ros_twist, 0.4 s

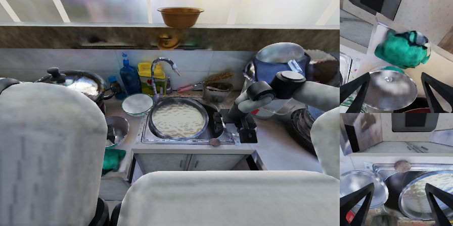R 353 -182 134, 1 1 -100, 1 100 1, 90. L 294 320 116, -1 0 -100, -42 91 0, 90. Base. Camera 64 60 533, 70 -1 -72, -1 -100 1

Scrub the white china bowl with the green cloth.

right_twist: {linear: {x: 0.019, y: 0.031, z: 0.004}, angular: {x: 0.13, y: 0.01, z: -0.12}}
right_gripper: {position: 0.089}
left_twist: {linear: {x: 0.003, y: 0.001, z: 0.000}, angular: {x: 0.00, y: -0.01, z: 0.00}}
left_gripper: {position: 0.089}
cmd_vel: {linear: {x: 0.000, y: 0.000}, angular: {z: 0.000}}
